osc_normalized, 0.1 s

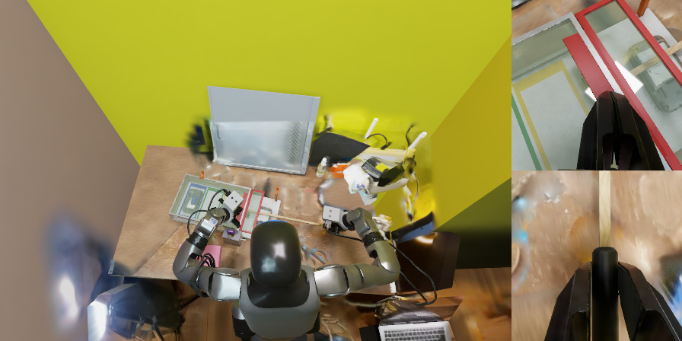R 243 -214 51, 13 49 -86, 96 -27 0, 18. L 314 112 76, 48 -51 -71, -73 -69 0, 0. Camera -143 41 1156, 50 1 -87, -3 -100 -2

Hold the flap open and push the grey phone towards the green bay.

[-0.005, -0.016, 0.002, 0.000, 0.000, 0.000, 1.00, 0.000, 0.000, 0.000, 0.000, 0.000, 0.000, 1.00]
